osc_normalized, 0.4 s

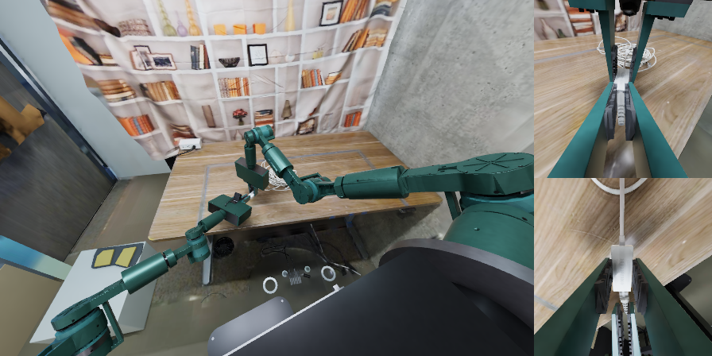R 575 -193 91, 1 -1 -100, -86 -51 -1, 21. L 545 -148 99, 54 -74 -41, -80 -60 4, 9. Base. Head -24 45. Camera 53 -31 726, 65 -29 -71, -40 -92 0

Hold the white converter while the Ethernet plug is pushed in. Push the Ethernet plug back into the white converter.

[0.000, 0.000, 0.000, 0.000, 0.000, 0.000, 1.00, 0.041, -0.057, -0.012, 0.005, -0.015, -0.011, 1.00, 0.000, 0.000, 0.000, 0.000, 0.000]
